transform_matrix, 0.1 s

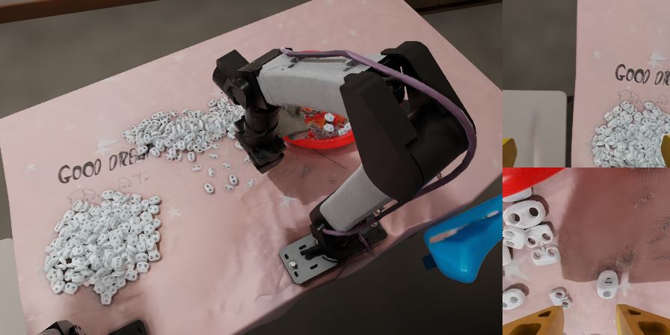R 214 -180 33, 2 2 -100, -100 -9 -3, 31. L 281 272 305, 49 -1 -87, 0 -100 1, 94. Camera -120 0 699, 42 -21 -88, -44 -90 0
right matrix: 0.093 -0.995 0.024 0.214 -0.996 -0.092 0.017 -0.180 -0.014 -0.025 -1.000 0.033; gripper: 0.031
left matrix: 0.871 -0.001 0.491 0.281 0.002 -1.000 -0.005 0.272 0.491 0.005 -0.871 0.305; gripper: 0.094

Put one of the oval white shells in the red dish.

right matrix: 0.080 -0.997 -0.011 0.206 -0.997 -0.080 0.003 -0.183 -0.004 0.010 -1.000 0.030; gripper: 0.030
